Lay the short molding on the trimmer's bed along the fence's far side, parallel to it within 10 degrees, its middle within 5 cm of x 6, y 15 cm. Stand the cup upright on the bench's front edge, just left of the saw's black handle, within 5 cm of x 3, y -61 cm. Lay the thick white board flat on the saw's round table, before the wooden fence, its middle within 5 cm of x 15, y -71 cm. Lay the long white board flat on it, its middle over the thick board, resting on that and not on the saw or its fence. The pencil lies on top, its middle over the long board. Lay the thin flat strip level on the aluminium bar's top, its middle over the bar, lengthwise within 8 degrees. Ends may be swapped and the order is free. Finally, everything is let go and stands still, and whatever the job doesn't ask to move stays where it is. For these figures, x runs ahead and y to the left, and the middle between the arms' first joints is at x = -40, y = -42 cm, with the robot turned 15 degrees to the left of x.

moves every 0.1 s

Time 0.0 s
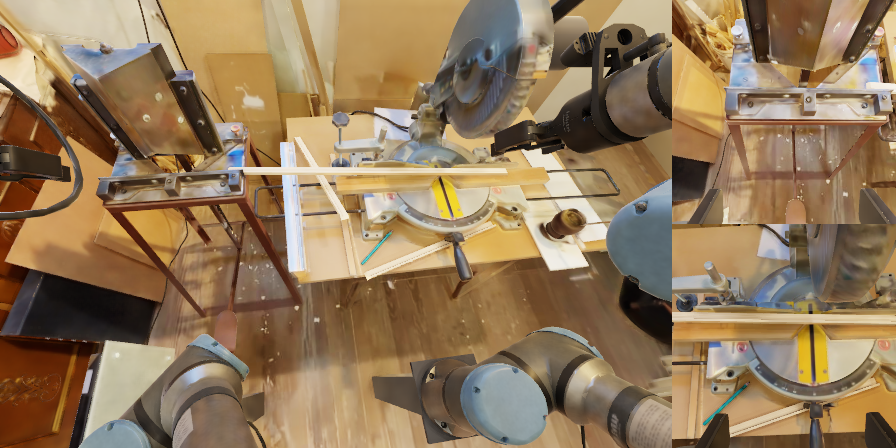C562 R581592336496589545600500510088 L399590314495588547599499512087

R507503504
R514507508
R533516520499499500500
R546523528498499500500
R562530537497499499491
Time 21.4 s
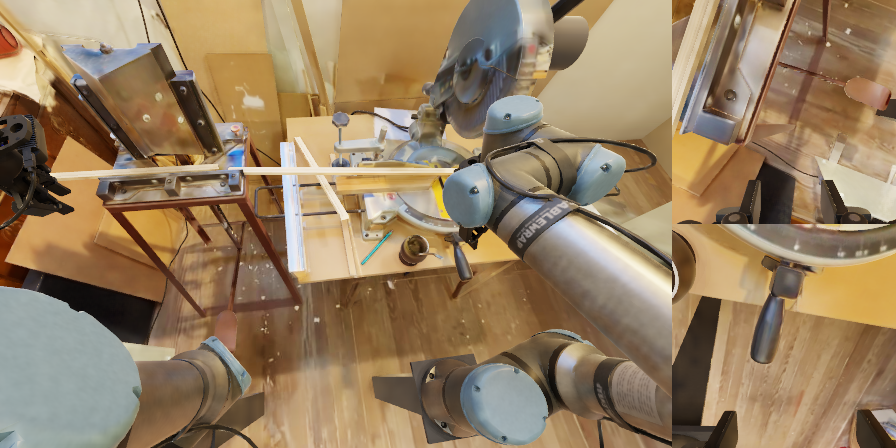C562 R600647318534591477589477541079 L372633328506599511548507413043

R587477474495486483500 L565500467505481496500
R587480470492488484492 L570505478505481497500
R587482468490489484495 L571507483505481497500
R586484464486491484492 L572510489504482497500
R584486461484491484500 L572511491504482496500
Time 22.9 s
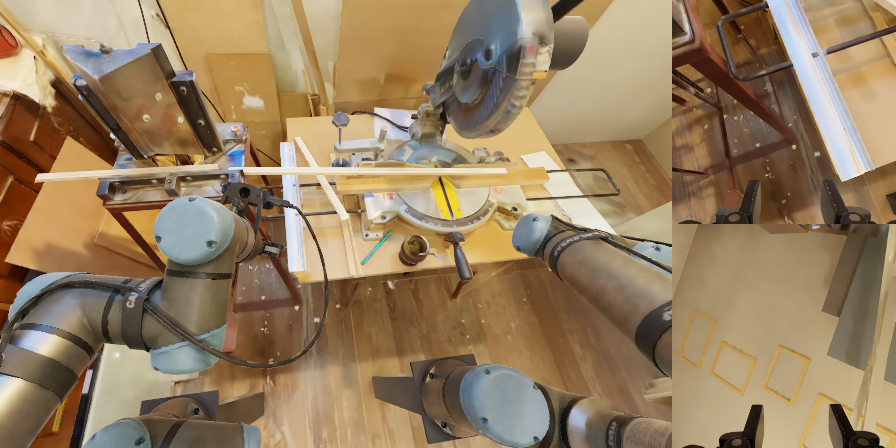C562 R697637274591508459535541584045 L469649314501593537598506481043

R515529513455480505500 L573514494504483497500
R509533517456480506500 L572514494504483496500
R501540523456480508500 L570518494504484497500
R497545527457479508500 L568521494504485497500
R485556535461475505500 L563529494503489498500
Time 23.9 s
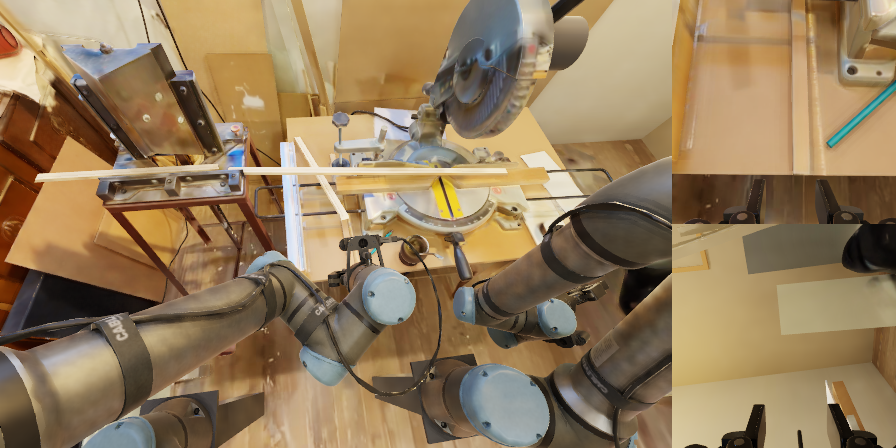C562 R681680304592500540497600508044 L520677309494590543599500514036

R460528528490478495500 L512535507
R471518519493485496500 L505525508
R488507508497494498500 L501510506
R495503504 L500505503
hold
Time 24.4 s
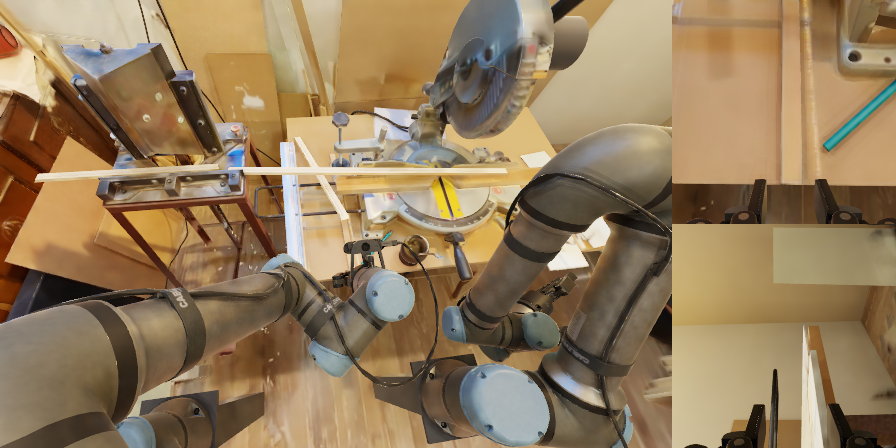C562 R672686311584500555500600500044 L522686311494590543599501514035

hold
hold
hold
R499505502 L501500502496501499500
R499511503 L501502503491501498500
R498514509 L500504507483501497500
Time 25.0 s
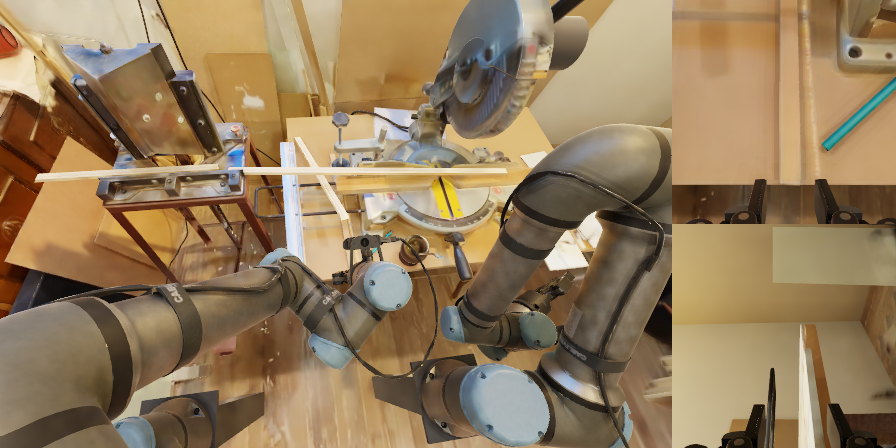C562 R672689312584500555500600500044 L522687312495593536599500513035

R498512514 L500505509477500497500
R497508519 L499510509480500497500
R497506520 L500515507486500498500
R497503519 L499518504494500499500
R498500518 L500514504
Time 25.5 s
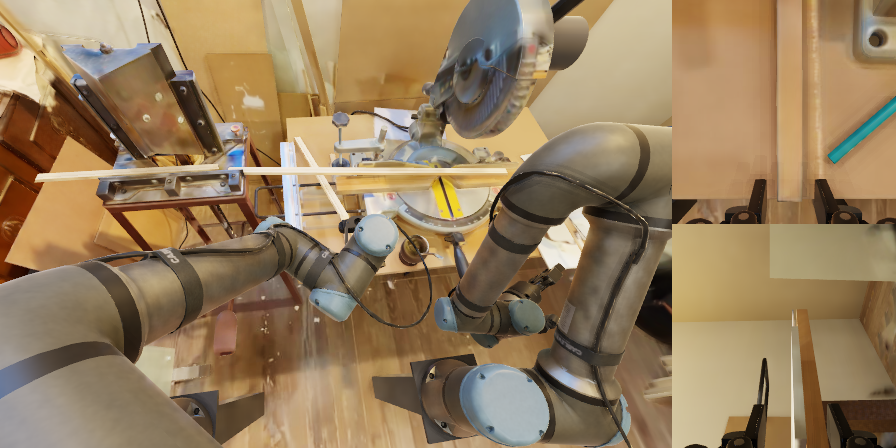C562 R670692320583500555500600499044 L522692315498599514599500513035

R499499510500500500460 L500509502
R499500505500500500460 L500506500
R499500500500500500460 L500502500500500500465
R500500500500500500471 L499501500500500500464
R500500500500500500486 L499500500500500500466
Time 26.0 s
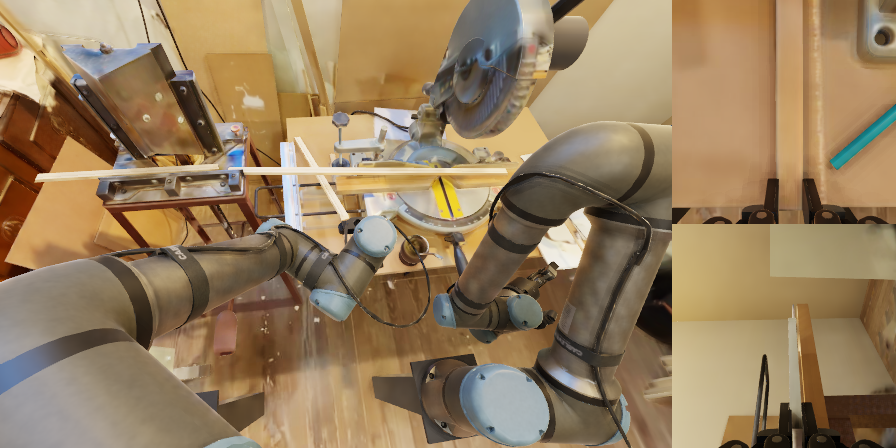C562 R670692322583500555500600499009 L522694315499599514599500513017

R500500500500500500492 L500500500500500500481
R500500500500500500492 L500500500500500500484
R500500500500500500492 L500500500500500500484
L500500500500500500484
R501494499 L500494497
R501488498 L500487495
R508485488501497500492 L500485480
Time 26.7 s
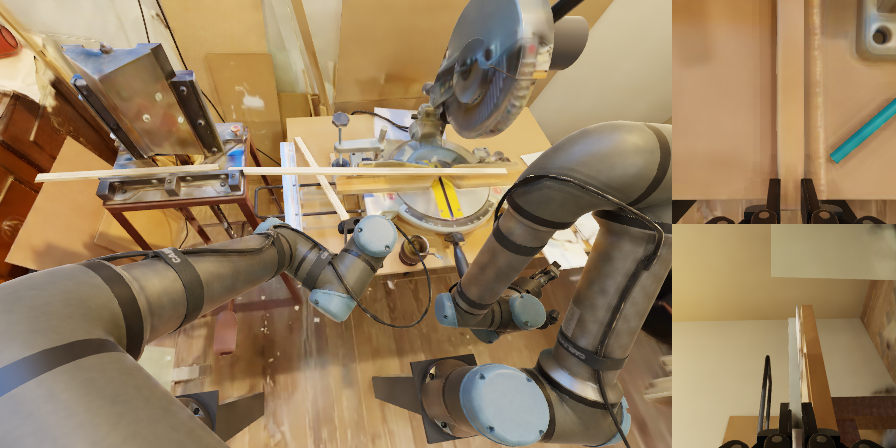C562 R670690321584500555500600499009 L522692315499599514599500513016

R514488480501495500492 L501487467500502500490
R523490468500493500492 L500492450
R526490466500492501492 L500494445500503500490
R525483464500488501492 L499496438
R522476468501485501492 L499496436501503500490
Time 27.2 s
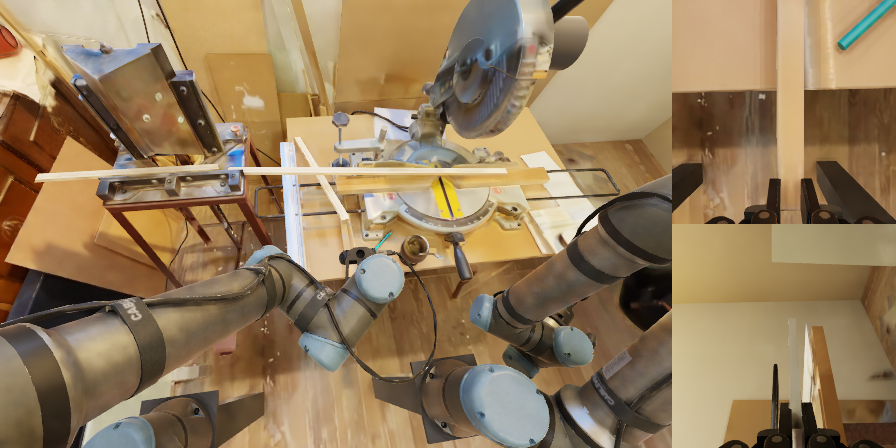C562 R680685309577501564500600499009 L522689294499599513599500510016

R512465478501480500492 L497496434501503500490
R506461486501477500492 L495497434501505500490
R493461499501474500492 L492496435500505500490
R487466506501473500492 L490496435500505500490
R476477517500473500492 L486496436500505500490
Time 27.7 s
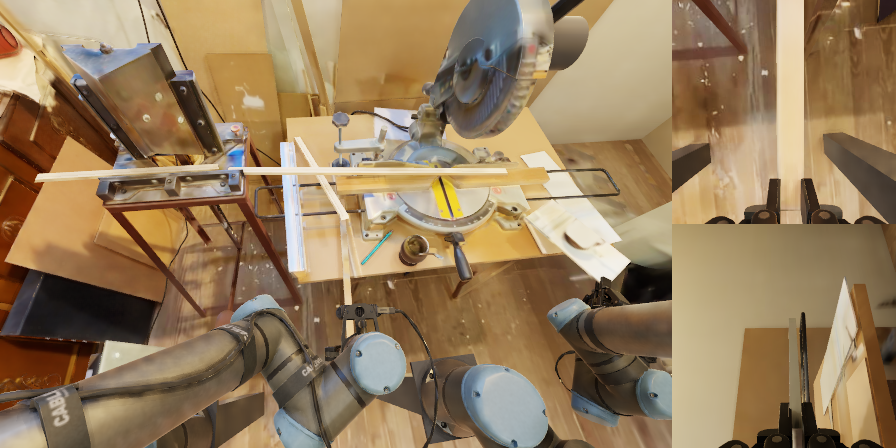C562 R679668305545500589500600500009 L518687261499599514600500503016

R473484521500473500492 L484496437500506500490
R466493528500473501492 L479492444500506500490
R465496529500473500492 L476488451500505500490
R462500531500473501492 L467479469
R461500531500473500492 L461472483
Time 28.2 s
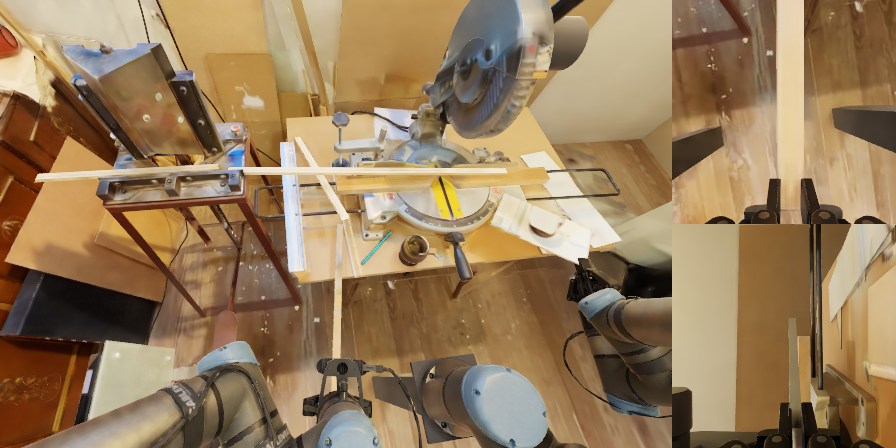C562 R664665317504500600501600500009 L507682240500599513600500496016

R460500532500474501492 L460472505501496499490
R459500532500475501492 L463477517500493499490
R459501531500477501492 L470486536500490500490
R459502530500479500492 L475490546500490500490
R458503530500483500492 L481496557500491500490
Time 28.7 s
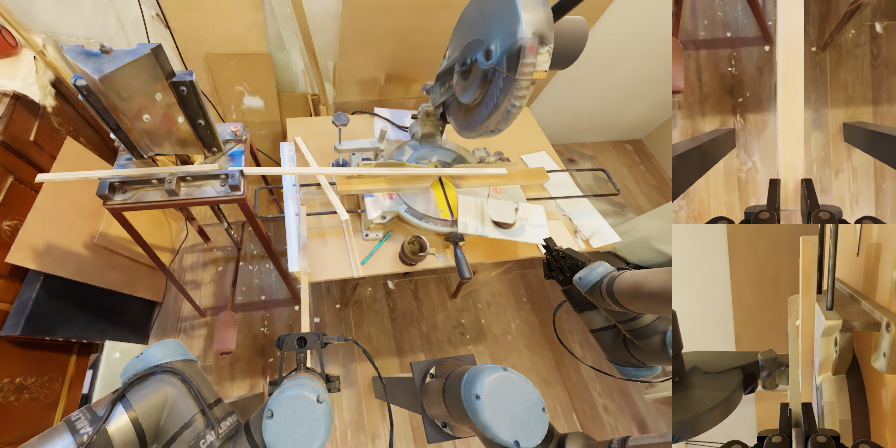C562 R645665331468500595501600500009 L492674252499599514600500508016

R458503529500485501492 L485497562500493500490
R459505527500489501492 L489499564500496500490
R462506525499490501492 L491500563
R468509521499493500492 L493501556
R473511518500494500492 L495502550
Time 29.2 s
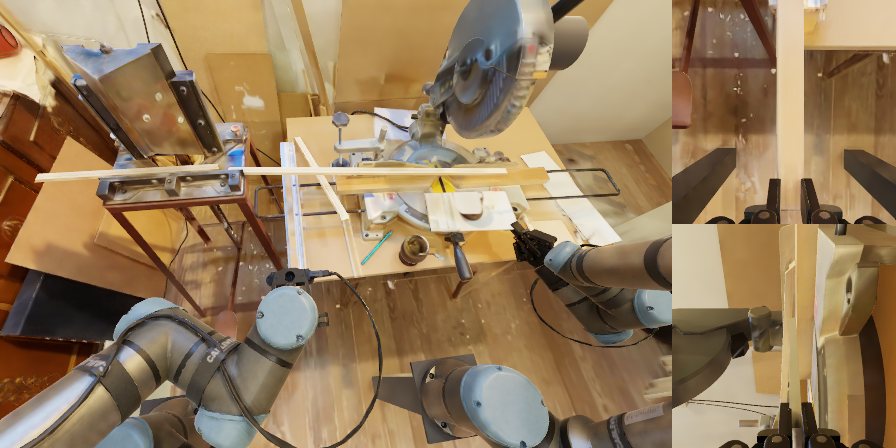C562 R629668343452500588500600500009 L487674279498599513599500513016

R484514510 L497505534
R492514505 L498507522
R499509500499500500518 L499505509500500500523
R499504500499500500518 L500502504500500500523
R500501500500500500518 L501500501500500500523
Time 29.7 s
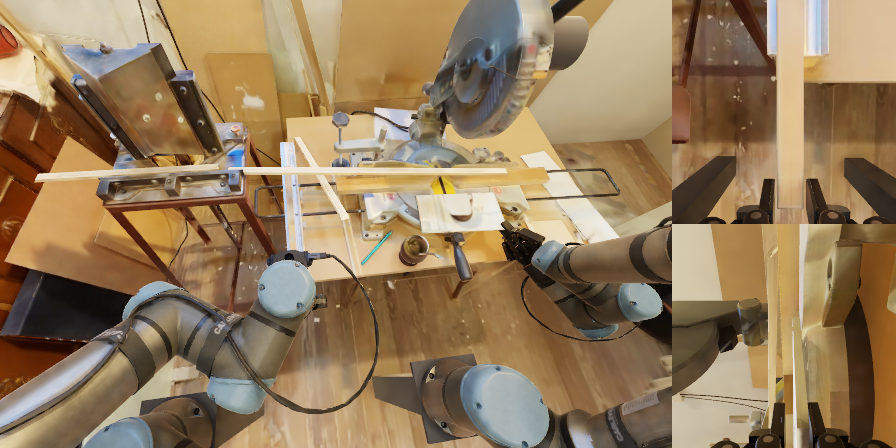C562 R626672345451500587500600500022 L486676286498599513599500513030

R500500500500500500509 L501500500500500499515
hold
hold
hold
hold
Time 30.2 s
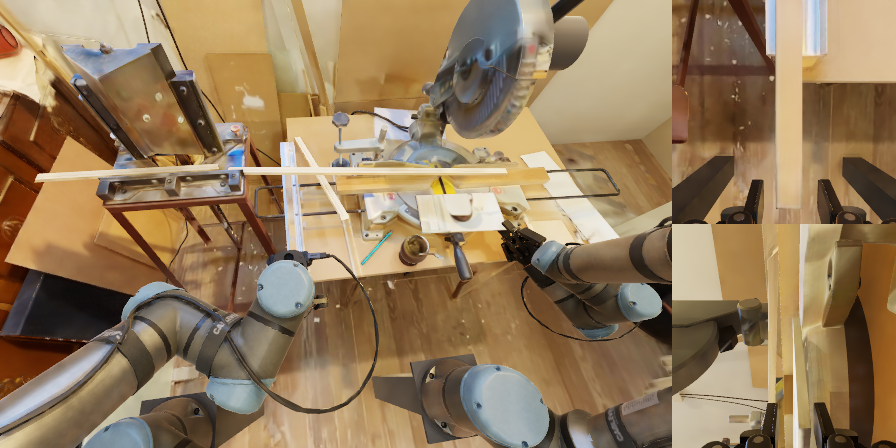C562 R626672345451500587500600500026 L487676286499599513599499513039

hold
hold
R505500492 L500493500
R509500484 L500485500
R526500469500502500500 L504477504501503500500
R538499460500504500500 L509474507502505500500
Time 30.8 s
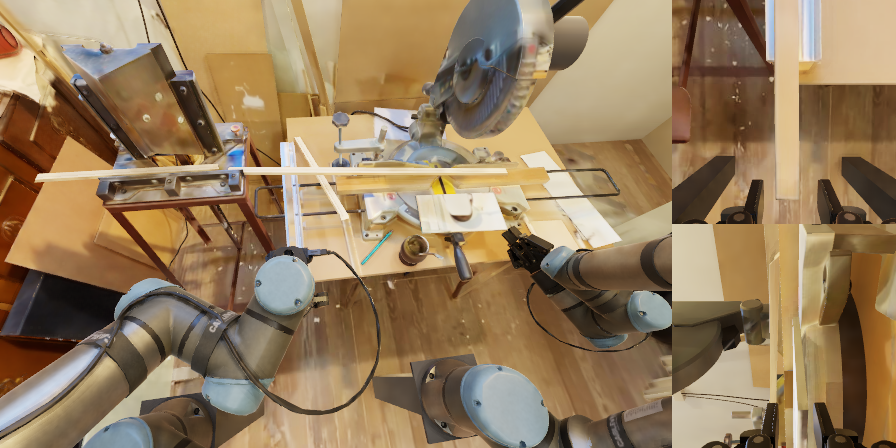C562 R631672337452500588500600500026 L487671287499599514599499511039

R563498463500512500500 L520477514505511499500
R576498474500517501500 L527481519506515498500
R588498484500522501500 L539490527508522497500
R589498486500521501500 L546495532509525497500
R588500490500519500500 L551500535510528497500
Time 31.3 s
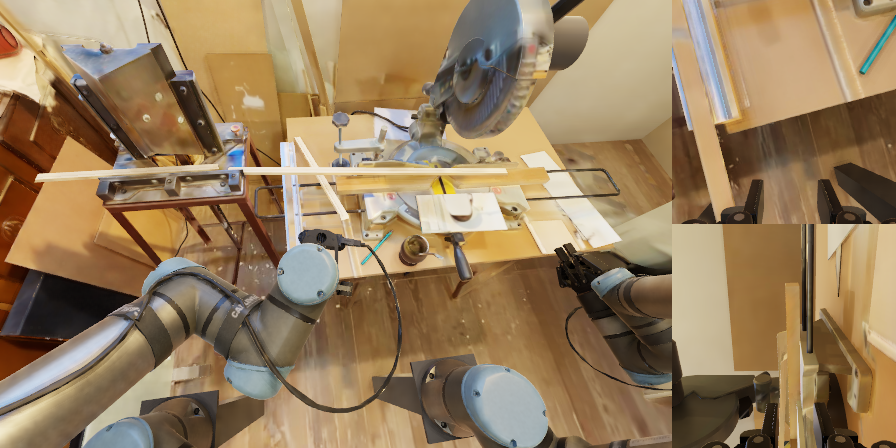C562 R666671327477500597499600500026 L502665298508597524598496482039

R587502492500517499500 L552500536511529497500
R585507497500512499500 L552500536511529497500
R583509499500509500500 L552500536511529497500
R580514504500504500505 L544508533509525498500
R577516506500502500505 L537515531507521498500
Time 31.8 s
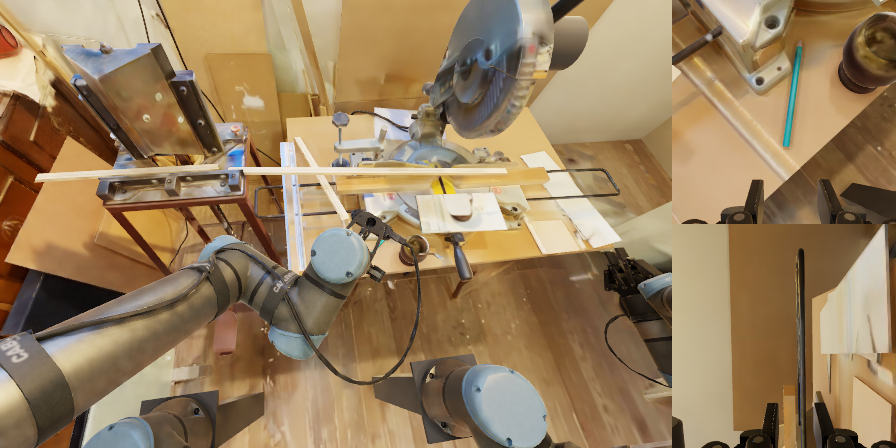C562 R704674327493500600500600500028 L524666314524591532581499442039

R576518509500499500507 L525526526504514498500
R574520510 L519531525503509499500
R560529514500498501500 L510537520502504500500
R546539518 L508538518
R523539517 L505531512
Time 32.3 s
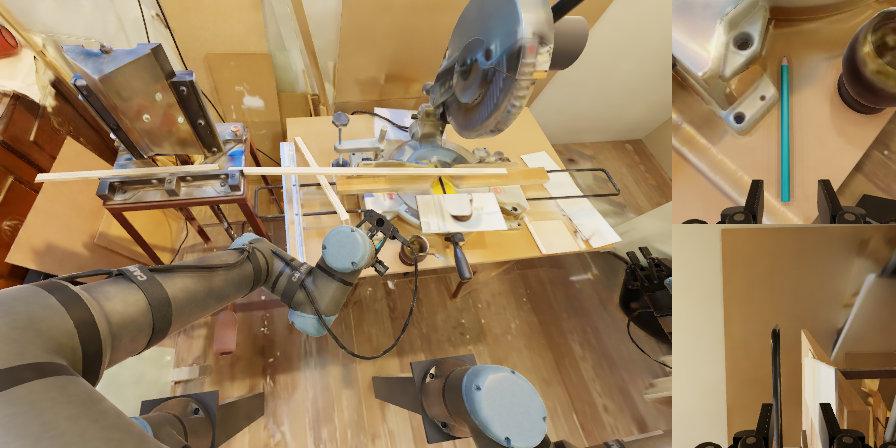C562 R731684332491500600500600500033 L531680322529590533574500433039

R510531514 L505523510
R500517507 L503511505
R500508503 L501505502
L500500500
hold
R499503506
R498504513
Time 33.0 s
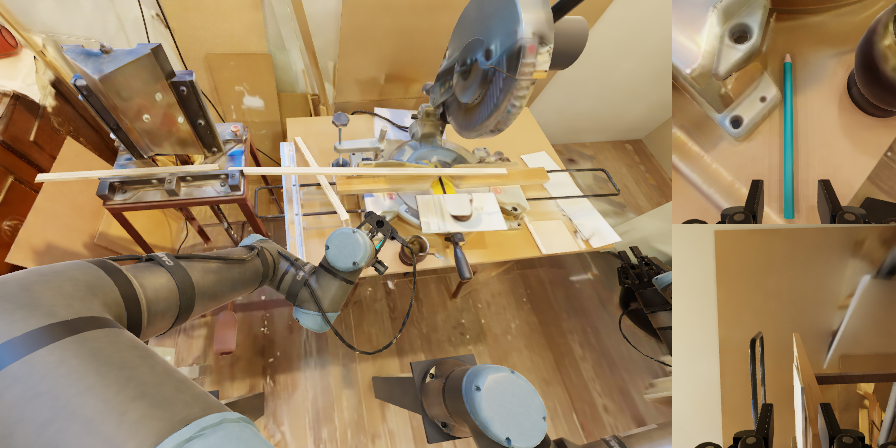C562 R733691336491500600499600500033 L532686325529590533574501433039

R497505524
R496504529
R497503528
R497501522
R499501511500500500467
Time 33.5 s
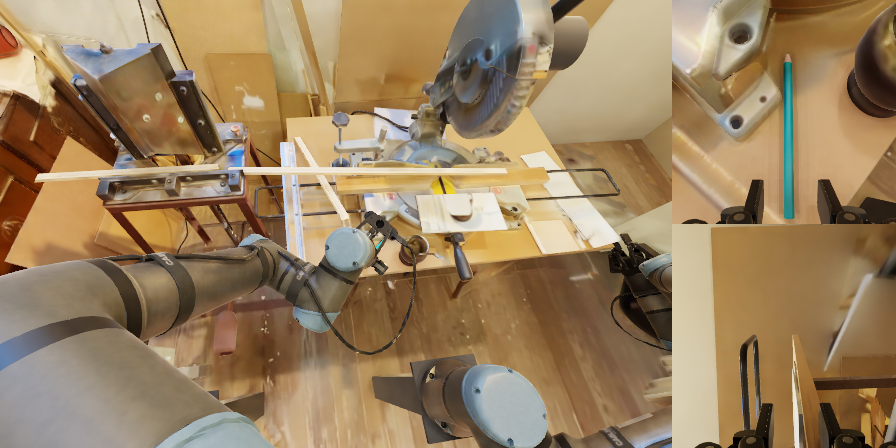C562 R732692347491500600499600500033 L532686325529590533574501433039

R499501505500500500467
R500501500500500499467
R500501500500500500481
hold
hold
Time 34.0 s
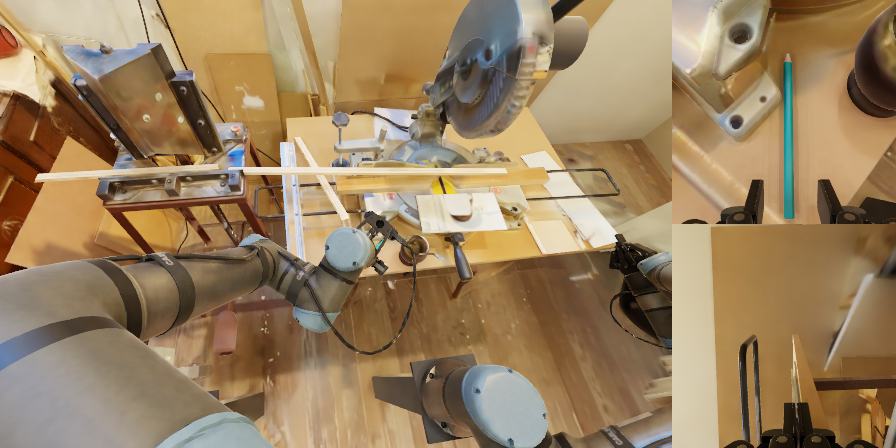C562 R732692348491500600500600500004 L532686325529590533574501433039

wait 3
R500495498
R500489497
R501489481
R501493467
R501498456
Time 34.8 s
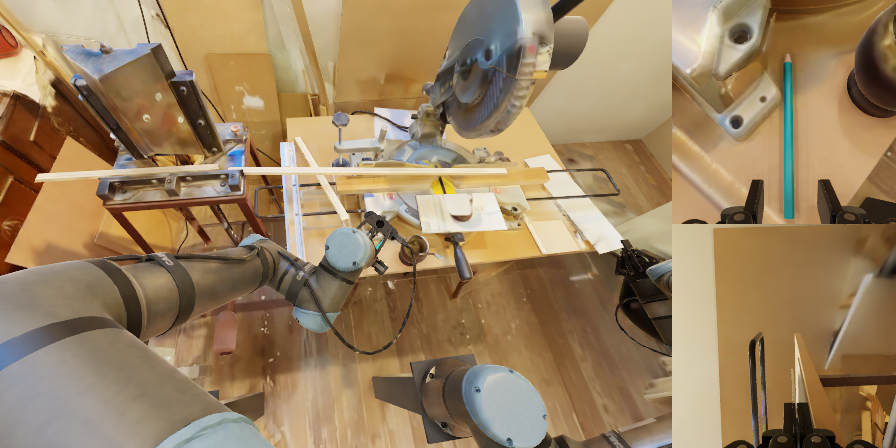C562 R732690340491500600499600500004 L532686325529590533574501433039

R501498457
R501504471
R501509485
R500508497500500499528
R500504498500500500528
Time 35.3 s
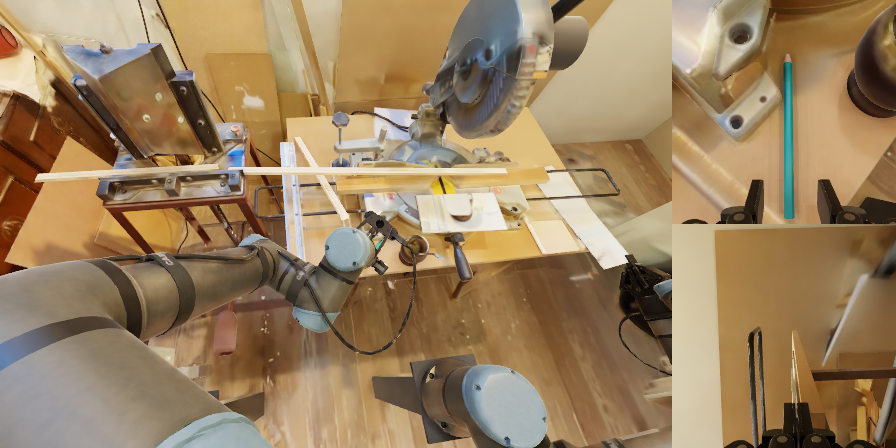C562 R732693331491500600499600500009 L532686325529590533574501433039

R500500499500500500528
R500500500500500500516
hold
hold
hold
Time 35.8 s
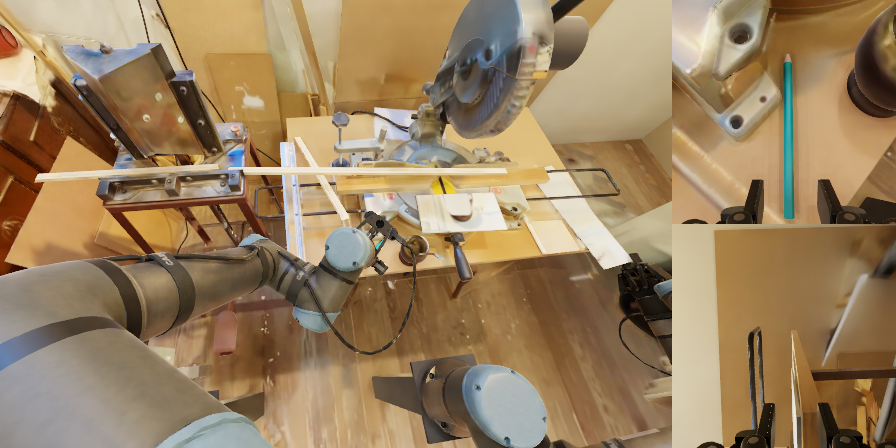C562 R732693331491500600499600500031 L532686325529590533574501433039

hold
R497500498500504500500 L501503502
R494500497500509500500 L503507503
R488499493500519500500 L504510504
R484497491500527499500 L504510504
R479497489500533499500 L503510504
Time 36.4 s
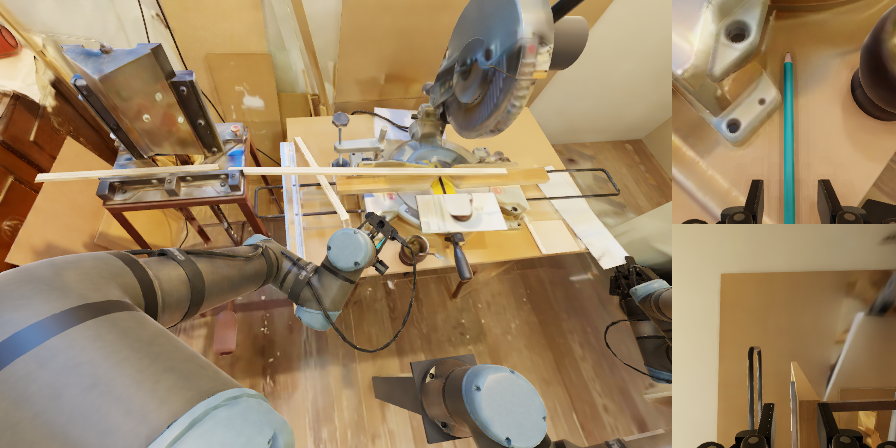C562 R728693328516500599499600500031 L533688326529590533575501433039

R478497489500534499500 L504511505
R477498492500533500500 L504510504
R476498495500533500500 L504509504
R475498499500533500500 L502507502
R474498500500533500500 L502506503
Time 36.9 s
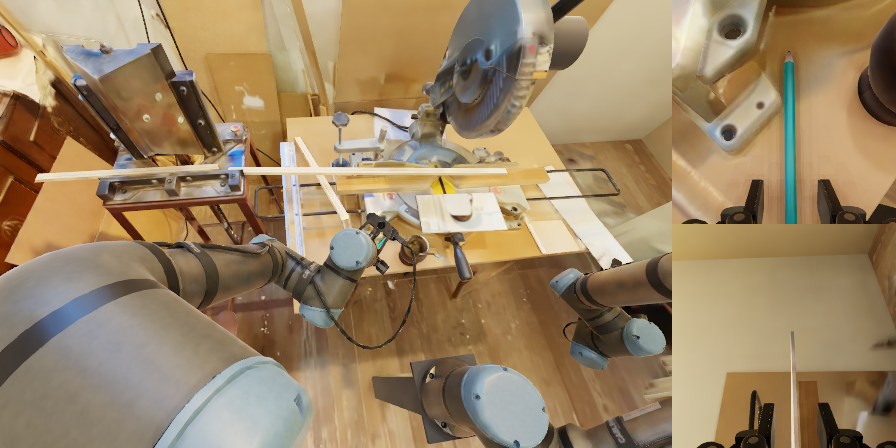C562 R717693325564500577500600500031 L535692327529590533575501433039

R480498500500525500500 L502504502
R485498500500517500500 L501504501
R494498500500508499470 L501503500499500500461
R497499500500503500470 L500502500499500500461
R501499500500500500470 L500502500499500500462
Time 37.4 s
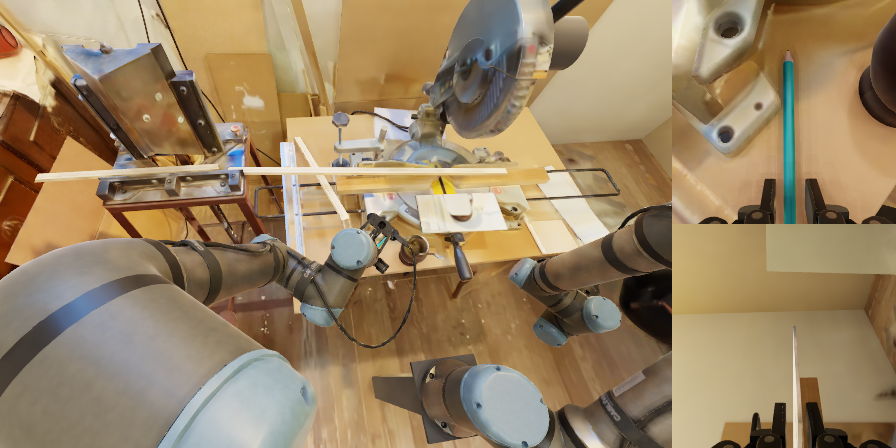C562 R712692325579500562500600500016 L535693328529590533574500433022

R500500500500500500484 L500501500500500500477
L500501500500500500492
L500501500500500500493
L500501500500500500493
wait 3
R500493499 L501495498
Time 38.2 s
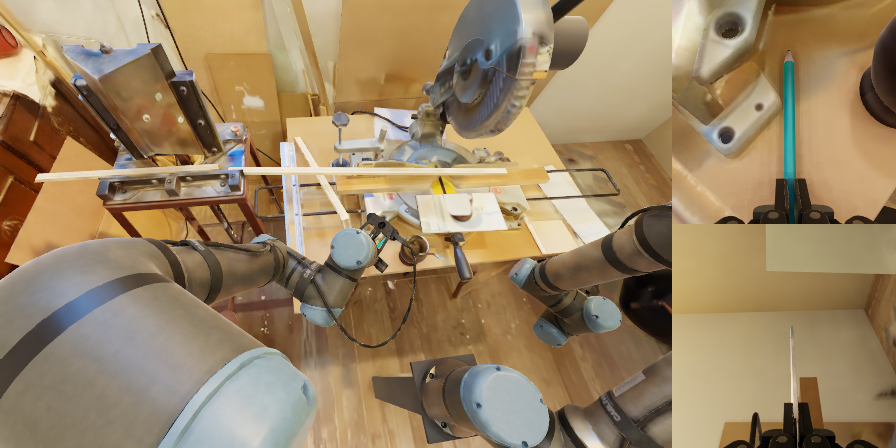C562 R712692325579500562500600500004 L535693328529590533574500433007

R500486497 L502491496500499500493
R503485481 L505486492500495500493
R506490467500499500497 L508485491500492500493
R509494446500498500497 L511484487500487500493
R510494439500497500497 L512483487500485500493
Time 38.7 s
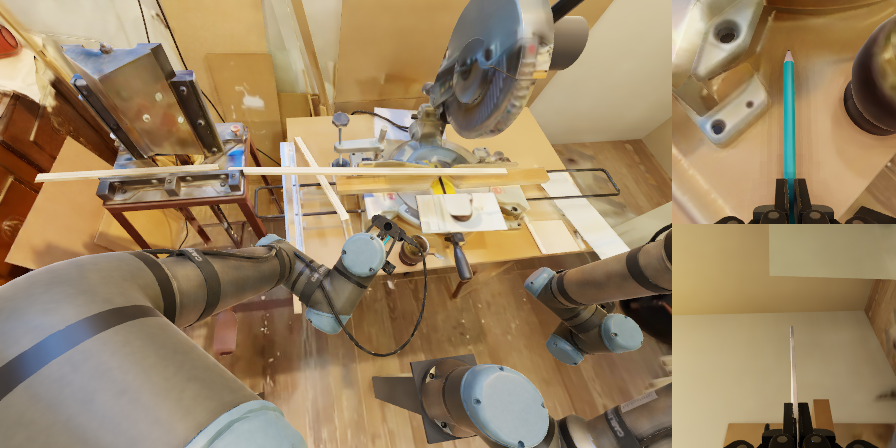C562 R714688312578500563500600500004 L538688324525590535582500442007

R512495432500494500497 L513479483501481499493
R514495433500491500497 L514475483501479499493
R515494437501487500497 L514469481501478499493
R514493440501485500497 L513464482500478500493
R503482462500483501497 L511458483500479500493
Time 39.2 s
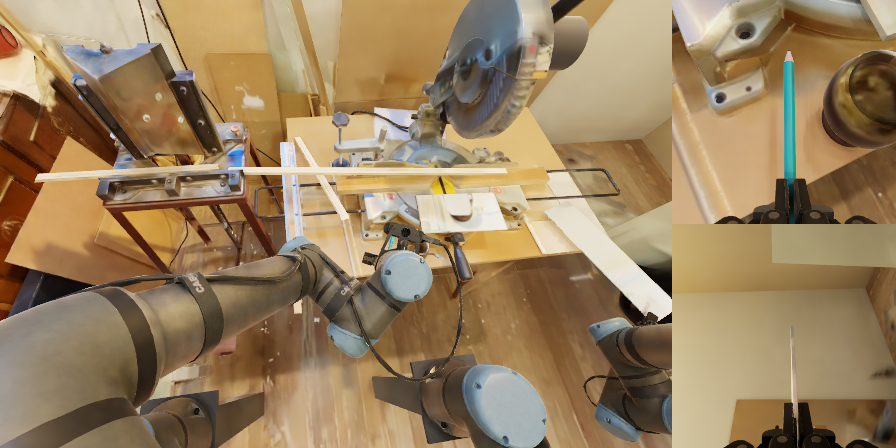C562 R720685283566500576500600500004 L543676315512590541596500472007

R493472480500483501497 L510455484500480500493
R478457508500481500497 L509455491501486500493
R471451519501480499497 L508456497501492500493
R461456537500478500497 L506465510501502499493
R459467545500477500497 L505472517500509499493
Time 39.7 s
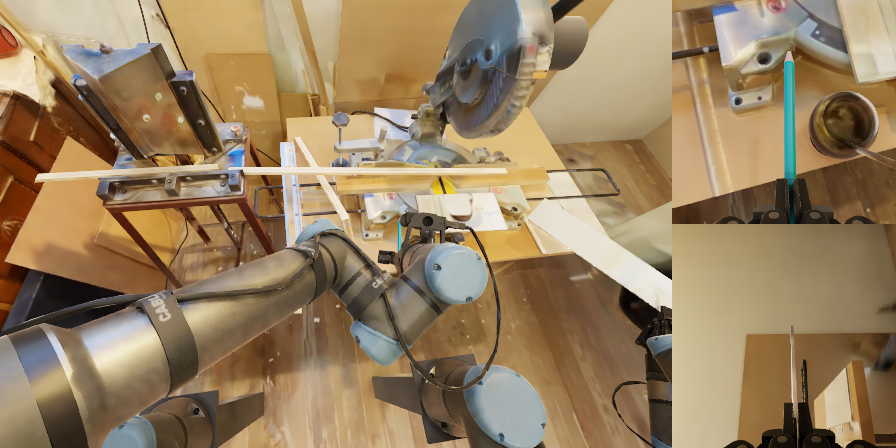C562 R708668289539500592500600500004 L546659314506590543599500485007

R457483553500477500497 L503482526500517499493
R457491555500477499497 L503484530500520500493
R457498557500478500497 L502491534501523500493
R457498557500477500497 L503493536501525500493
R457500556500478500497 L509499536501526499493
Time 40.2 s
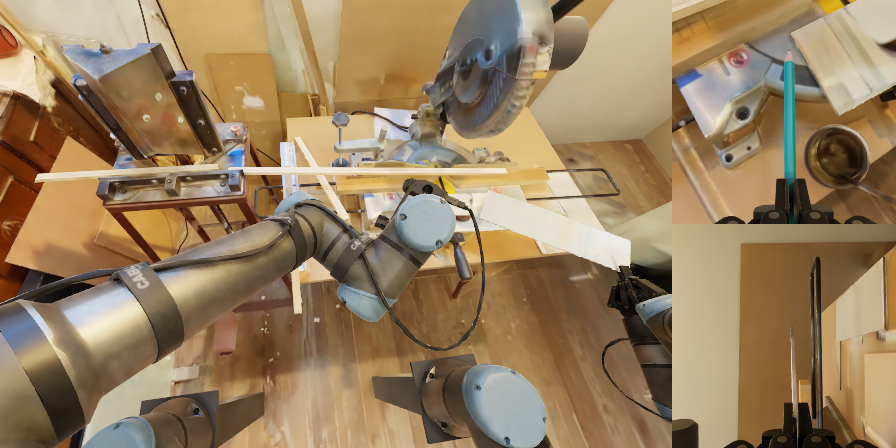C562 R689664314504500600501600500004 L548655328520590539588500453007

R456499555500478501497 L516499536500526499493
R456500553500479501497 L525502534500525499493
R455501551500480501497 L529503533500524500493
R454502547500482500497 L536506529500521500493
R453503544500484500497 L540508526500519500493
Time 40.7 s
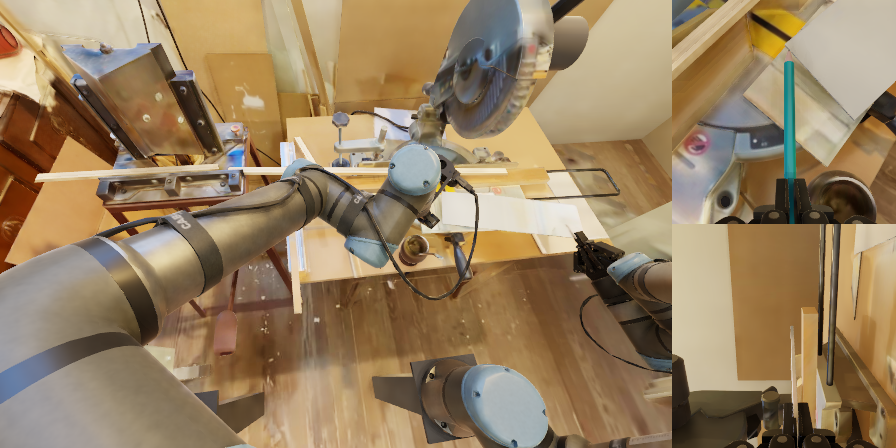C562 R668664336473500596500600500004 L560656342533590528565500424007

R453504539500486500497 L543509521500516500493
R452505537500487500497 L542509517500515500493
R456508531500490501497 L537507514500511500493
R460511526500491501497 L532506512500510500493
R474515515499495501497 L525504508500507500493
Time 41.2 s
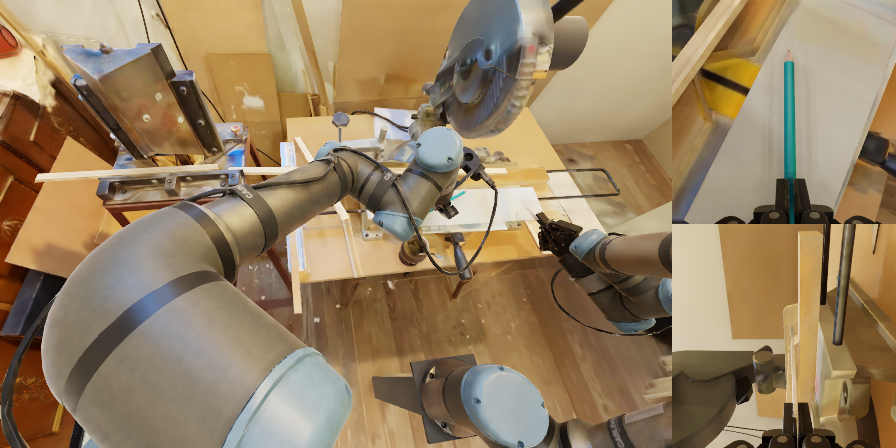C562 R649668351457500590500600500004 L576660350538590521549500413007

R485516508 L519503506500506500493
R495511501500500500523 L510501502
R498505501500500500523 L505500501
R499501500500500500523
R500500500500500500512
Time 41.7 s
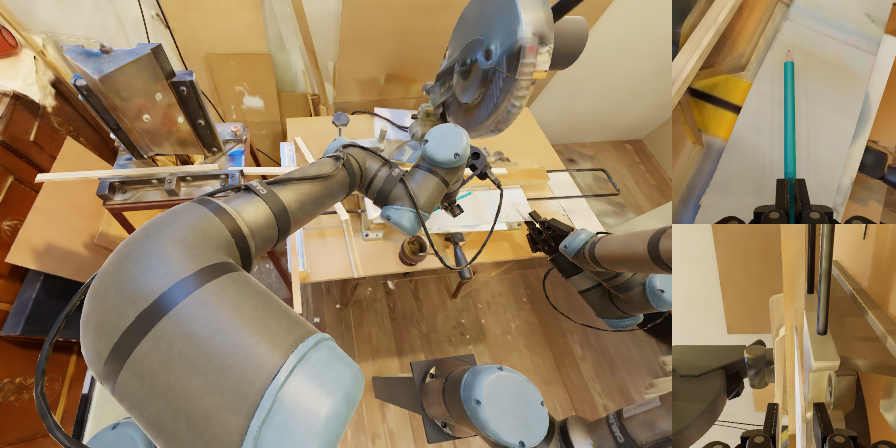C562 R647671352456500590500600500026 L580661351539590520546500411006

hold
hold
hold
hold
hold
R504500492 L500505500
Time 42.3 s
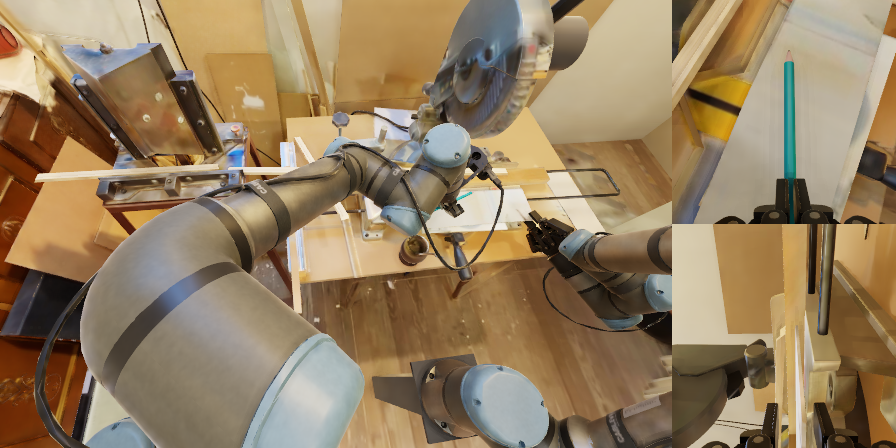C562 R647671352456500590500600500026 L580661351539590520546500411006

R509500483 L500509500
R524496469500508500513 L500514500
R534492461500515500513 L499517500
R545484463500527500536 L499518500
R548480471500533499524 L499517500
